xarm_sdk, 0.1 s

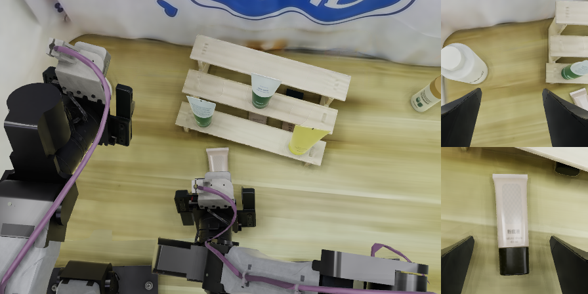R 173 7 25, 87 -4 -49, -1 -100 8, 86. L 301 175 223, 80 -25 -54, -29 -96 1, 70. Camera 80 6 905, 20 -1 -98, -3 -100 0
right.set_servo_cartesian([172.7, 6.6, 24.7, 171.3, -60.0, 7.2])
right.set_gripper_position(842)
left.set_servo_cartesian([300.6, 174.6, 222.8, 179.2, -57.0, -16.2])
left.set_gripper_position(681)

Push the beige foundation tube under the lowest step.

right.set_servo_cartesian([165.5, 14.6, 28.8, 178.1, -61.6, -0.7])
right.set_gripper_position(778)
left.set_servo_cartesian([300.6, 174.6, 222.9, 179.1, -57.0, -16.2])
left.set_gripper_position(686)
